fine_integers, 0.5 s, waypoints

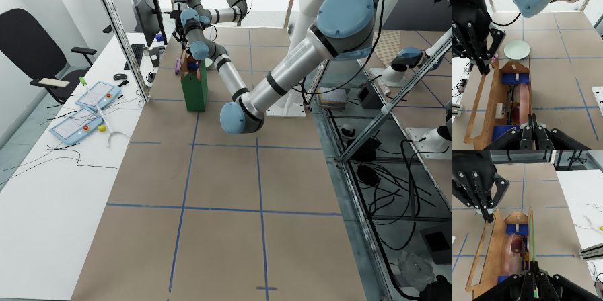R 674 -74 360, -1 50 -87, 100 -2 -2, 5. L 565 40 361, 0 -50 -87, -100 3 -2, 4. Camera 388 1115 996, 1 -56 -83, -100 -3 1
67435,-7410,35989,-19419,-19011,-5037,470,56522,3981,36104,18964,-19663,5215,364

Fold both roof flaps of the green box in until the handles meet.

64901,-7340,34645,-19314,-18403,-4042,0,59099,3909,34704,19012,-20204,6215,0
